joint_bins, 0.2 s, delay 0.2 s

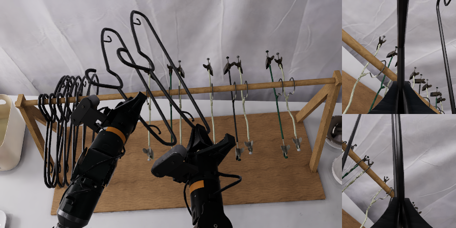R joints 52 100 -105 -72 55 24, 374 24 461, 98 14 -13, 19 -65 74, 4. L joints -22 88 -99 20 42 -76, 451 184 446, 92 -7 -39, 27 -62 74, 3. Camera 10 -1 1075, 55 12 -83, 10 -99 -8

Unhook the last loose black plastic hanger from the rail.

131 136 126 120 130 136 0 128 128 128 128 128 128 0
